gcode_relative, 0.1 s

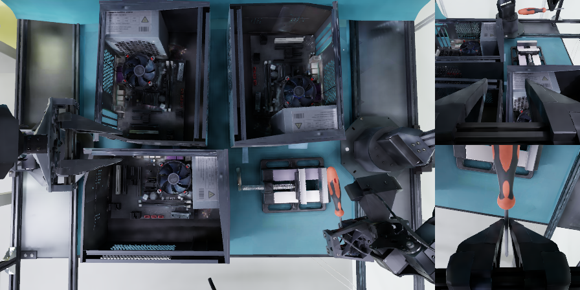R -172 -269 245, -5 4 -100, 17 -99 -5, 4. L 1 187 352, 0 -95 -30, -100 0 1, 41. Camera -19 14 830, 5 -2 -100, -1 -100 2

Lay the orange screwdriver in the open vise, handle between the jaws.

T1 G91 G1 X0.4 Y-1.1 Z-13.2 A-0.1 B-0.1 C-2.4 S0.0
T2 G91 G1 X0.0 Y0.0 Z0.0 A0.0 B0.0 C0.0 S41.9
